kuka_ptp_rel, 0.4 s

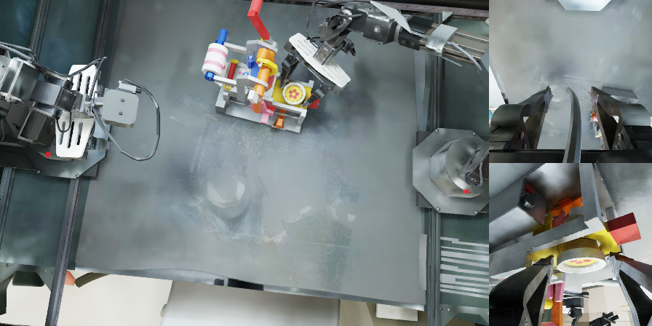R joints -34 13 15 35 62 80, 128 -65 98, -38 33 -86, -64 -77 -1, 58. L joints -12 -39 30 3 86 -14, -30 282 247, 0 -22 -97, 100 1 0, 47. Camera -196 22 919, 19 1 -98, 9 -100 1

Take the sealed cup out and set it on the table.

R: PTP_REL {A1 0.00, A2 -0.05, A3 0.07, A4 -0.01, A5 -0.06, A6 0.07}
R: GRIP(17.3)
L: GRIP(47.7)
